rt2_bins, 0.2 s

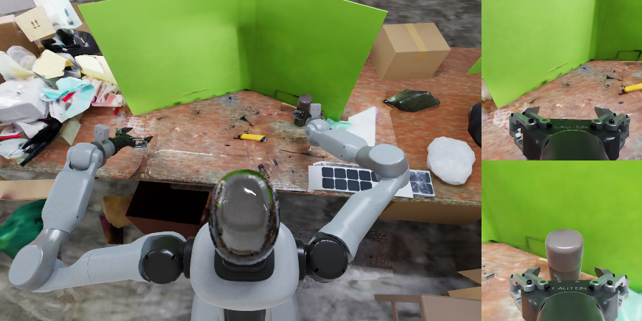R 784 -286 830, 85 -1 -53, -1 -100 0, 100. L 540 436 956, 76 -33 -56, -40 -92 -1, 101. Camera -161 -5 1913, 51 2 -86, 2 -100 -1

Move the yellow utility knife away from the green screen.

0 104 128 145 128 128 128 0 128 128 128 128 128 128 0
